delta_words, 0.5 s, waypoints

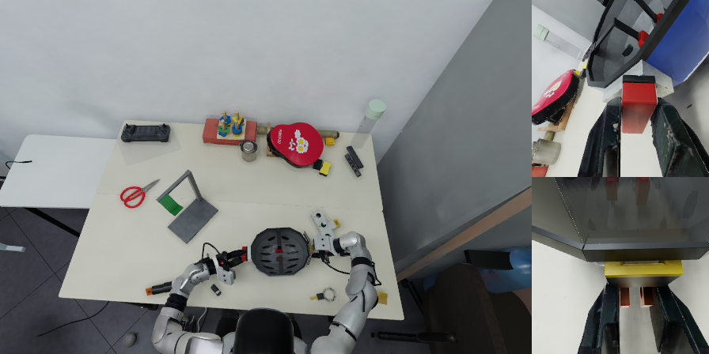R 179 1004 260, -74 68 -4, -4 1 100, 19. L -56 980 244, 89 23 39, 6 79 -61, 20. Camera 1061, 2 87 49, 100 -2 0

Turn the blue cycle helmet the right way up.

R right 0 tipaway 0 close 13 L right 1 down 5 near 4 tipaway 24 ccw 1 tipleft 2 close 13
